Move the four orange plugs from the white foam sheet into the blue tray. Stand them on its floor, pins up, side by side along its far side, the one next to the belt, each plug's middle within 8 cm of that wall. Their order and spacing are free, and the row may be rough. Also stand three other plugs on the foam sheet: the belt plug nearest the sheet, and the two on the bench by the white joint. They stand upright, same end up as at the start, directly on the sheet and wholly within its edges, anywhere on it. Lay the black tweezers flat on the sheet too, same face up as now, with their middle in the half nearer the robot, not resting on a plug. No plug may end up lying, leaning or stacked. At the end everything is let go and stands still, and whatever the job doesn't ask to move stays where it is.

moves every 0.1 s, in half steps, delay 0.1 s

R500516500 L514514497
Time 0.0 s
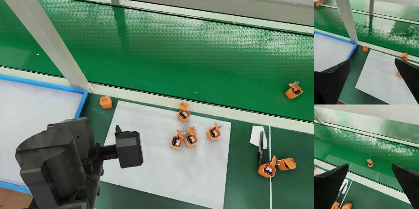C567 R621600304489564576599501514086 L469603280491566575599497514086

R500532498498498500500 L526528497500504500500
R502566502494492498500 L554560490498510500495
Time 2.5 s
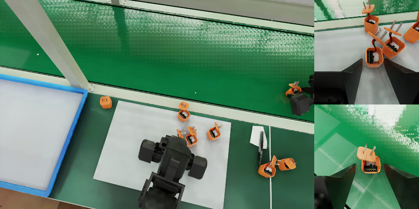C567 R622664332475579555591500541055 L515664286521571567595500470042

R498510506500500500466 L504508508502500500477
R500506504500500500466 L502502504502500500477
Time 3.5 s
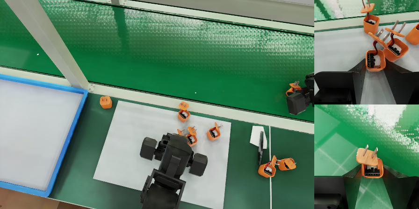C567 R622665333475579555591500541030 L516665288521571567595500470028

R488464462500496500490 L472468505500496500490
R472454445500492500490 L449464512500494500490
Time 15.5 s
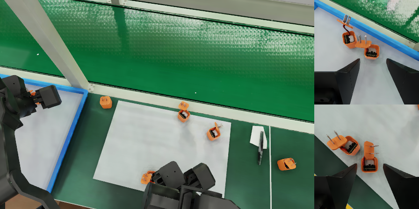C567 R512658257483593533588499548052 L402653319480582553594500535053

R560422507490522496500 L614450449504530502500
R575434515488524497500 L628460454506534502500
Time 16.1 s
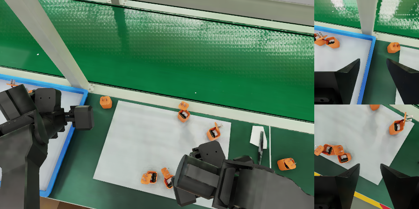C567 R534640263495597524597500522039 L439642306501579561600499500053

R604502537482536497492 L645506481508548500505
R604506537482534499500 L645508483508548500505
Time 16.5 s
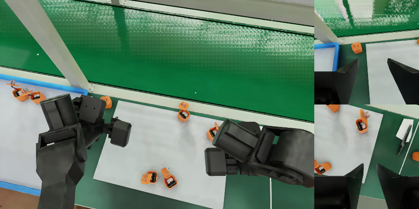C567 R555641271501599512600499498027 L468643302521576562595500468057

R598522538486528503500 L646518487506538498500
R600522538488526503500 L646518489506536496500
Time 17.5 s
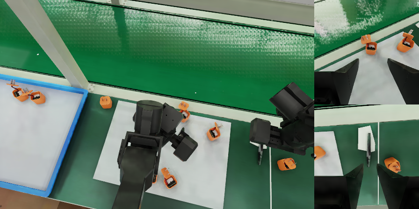C567 R584648282501600500596499472026 L513650300544572554577500437057

R500496500
hold
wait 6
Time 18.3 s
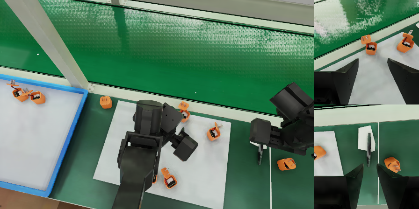C567 R584648282501600500596500472026 L513650300544572554577500437057

R500516500 L509512512
R498534498 L517526521
R498562498 L532548539
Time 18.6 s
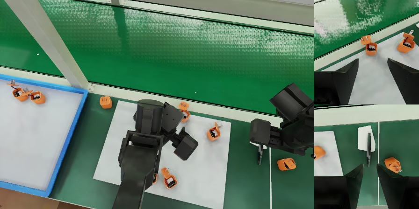C567 R584650282500600501596500472026 L514651301545571554577500436057

R498582498 L540564552
R500574498 L536556544
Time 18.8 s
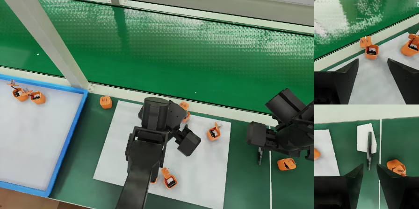C567 R584656282500600501596500473026 L518657305545572554577500436057

R500552500 L527540533
R498532500 L517522521
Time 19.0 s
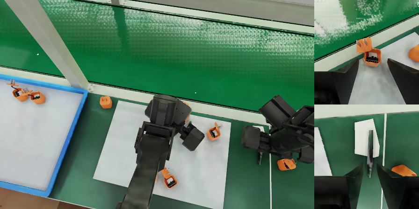C567 R584663282500600501596500473026 L521662309545572554577500436057

R502524498 L509518514
R500512500498500500474 L504510506500500498466
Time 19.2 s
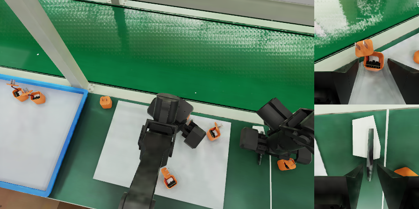C567 R584666282500600501596500473026 L523664311544572554577500436057

R500506500498500500474 L502506504500500498466
R500504500500500500488 L502502502500500500481
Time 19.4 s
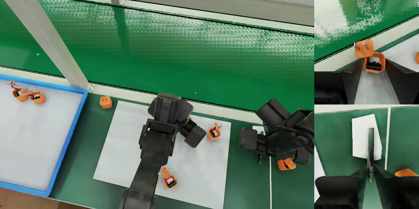C567 R584667282500600500596500473011 L523665312545571554577500436037

R500504498500500500492 L500500500500500500493
R500502498500500500491 L500502500500500500493
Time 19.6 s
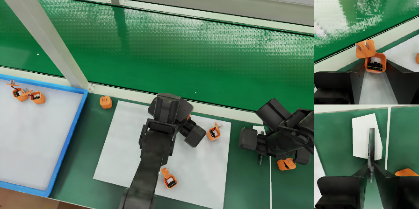C567 R584667282500600500596500473009 L523665312545571554577500437031

R502502500500500500491 L500502500500500500493
R502502500
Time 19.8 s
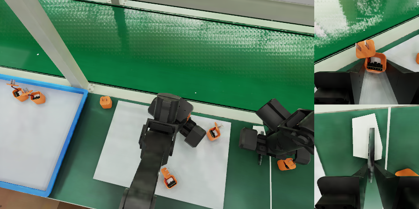C567 R584667282500600500596500473009 L523665312545571554577500437031

R500494498 L494492492500498500470
R500488498 L485484485
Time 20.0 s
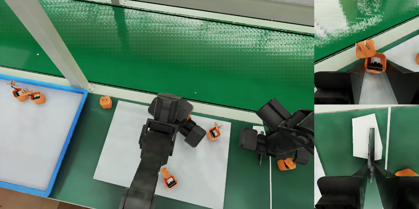C567 R584667282500600500596500472009 L523665312545571554577500437031

R496476498500496500492 L453474482500490500490
R492470496 L425468483500484500490
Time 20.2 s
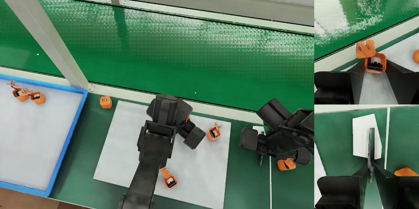C567 R584666281500600500596500473009 L521663310544571555578499438031

R475468487500490500492 L393468487500474500490
R461466480500486500492 L375470492500466500490
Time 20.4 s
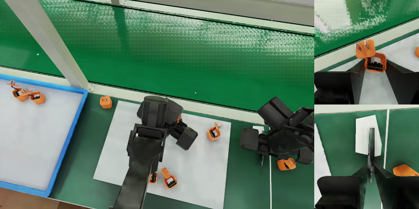C567 R583663281500600500597500475009 L512660308540571557582499443031

R443470471500476500492 L364472498500456500490
R432476463500470500492 L364474500500452500490
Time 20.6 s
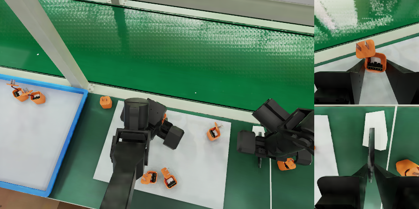C567 R578660278500600500598500480009 L499657308533571562589499454031

R424482459502464500492 L364478502500448500490
R424488457502460500491 L362482504500444500490
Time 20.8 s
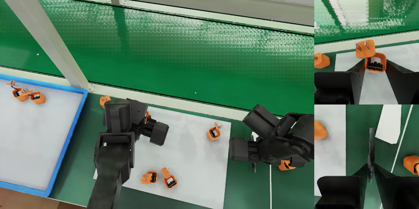C567 R571658274500600500600500492009 L486654308521571567596500470031

R422496457500458500492 L364484506502442498490
R422500457500458500492 L362484510502442498490
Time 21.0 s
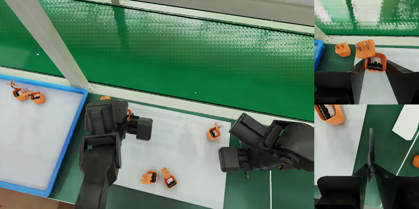C567 R563657270500600500600500506009 L472653308507572569599500490031

R422508459500462502492 L360486514502442500490
R426512461502466502492 L360492514500442500490
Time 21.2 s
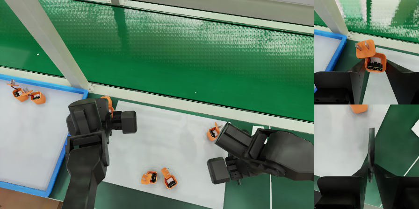C567 R556657266500600500598500520009 L459651309493571570599499510031

R438520467500474500492 L363498516500446500490
R447522472500480500492 L363498518500450500490
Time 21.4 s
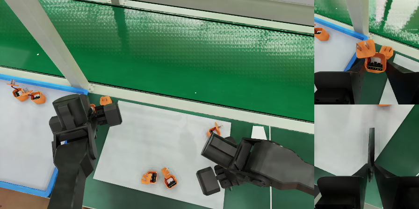C567 R549659262500600500595500531009 L445651311479571567595500530031

R467526483500488500492 L365508526500458500490
R480526491502492500492 L369516532502462500490
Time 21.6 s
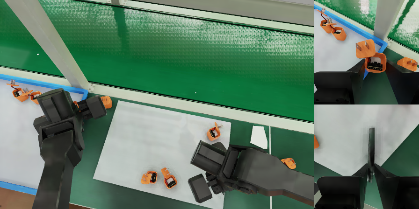C567 R544662259500600500593500536009 L432652313468571563589500545031

R492522498 L398530541502474500490
R496518498 L422540544500482500490
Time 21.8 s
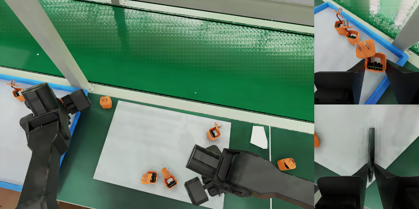C567 R543664259500600500592500538009 L419654316461571558583500556031

R498512500 L454538538500492500490
R498510500 L471532529
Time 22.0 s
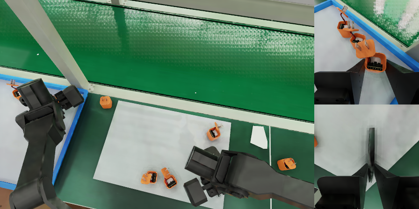C567 R543666258500600500592500539009 L413659321458571556580500560031

R500506500 L485522519
L491512514
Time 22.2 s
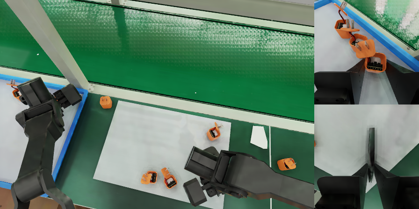C567 R542667258500600500592500539009 L410662323458571556580500560031

L496504508
hold
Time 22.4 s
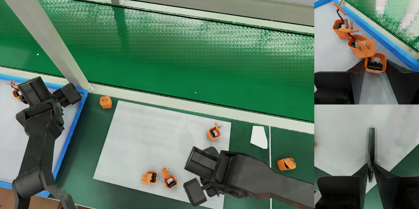C567 R542667258500600500592500539009 L410663324457571556580500560031

hold
hold
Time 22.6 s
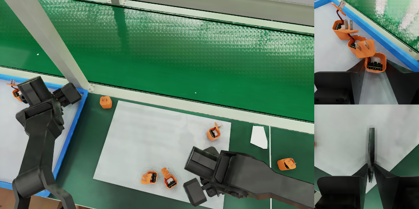C567 R542667258500600500592500539009 L410663324457571556580500560031

R500498500498500500519 L500500500500500500523
R500498502500500500519 L500498500500500500523
R498492500500500500517 L504490492500500500522
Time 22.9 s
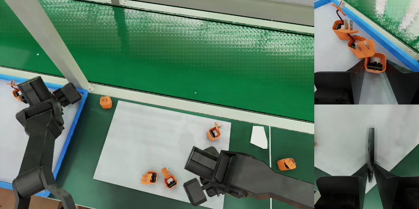C567 R543667259500600500592500539020 L410663324458571556580500560041

R500488500 L511484483
R502474500 L531462467500506500500
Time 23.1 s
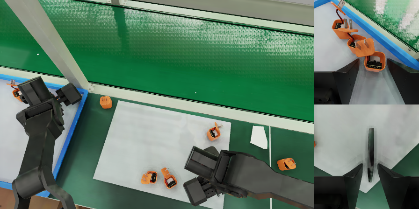C567 R543666258500600500592500539028 L410662323458571556580500560054

R504466500502502502500 L546444452498512498500
R514454501504502504500 L574436443496526498500
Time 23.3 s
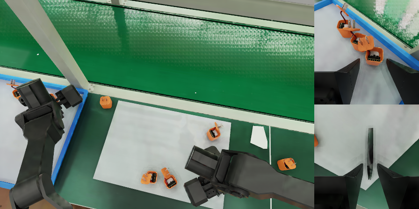C567 R543664258500600500592500539027 L413658319459571557581500559053

R524446501506502504500 L595440440496536498500
R544448502508504504500 L616456447494548498500
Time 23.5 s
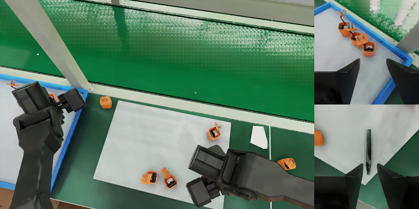C567 R544659258499600502592500539027 L421651314466572560586500550053

R560452503510504504500 L624462452492554498500
R572462505514506505511 L634474458490562500500
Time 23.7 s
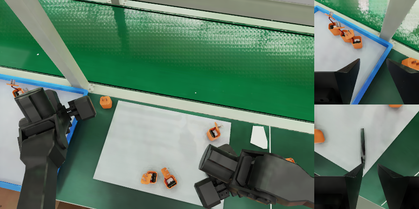C567 R549654259498600505593500537027 L432646309477574563594500535053

R578466504516506505511 L637480464490566500500
R584476506516506505516 L639488468490570500500
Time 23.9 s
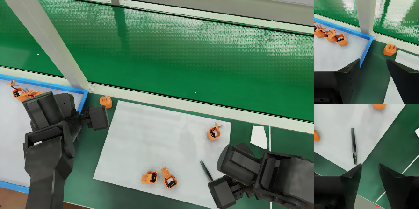C567 R557650259496599510594500535036 L446643305491576564599500513053

R586480508516506505509 L641490470490572502500
R588488508518506505514 L641498472490572502500
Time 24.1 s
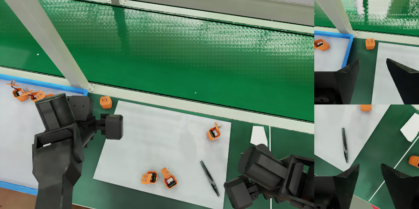C567 R565647260494599516594500533047 L459642302507578562599500489053

R586490508518506505506 L639500476490572504500
R586494508516506505506 L639502478490572506500
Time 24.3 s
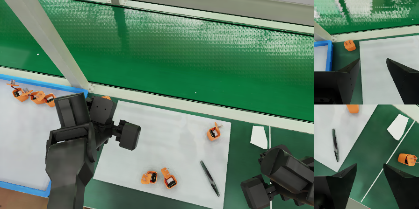C567 R574646260492597522595500532055 L473642300522581555593499464053

R587498510516506505500 L639504480492570506500
R585502510514504505500 L639508480494564506500
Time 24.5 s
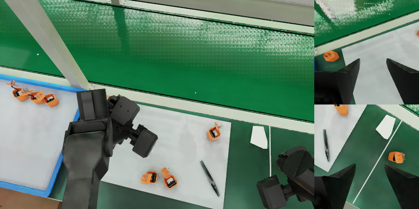C567 R583646261491596528596500530057 L487642298533583545581500442053

R583504510512504503500 L637508482494560506500
R569506511508504502500 L637512484496552506500
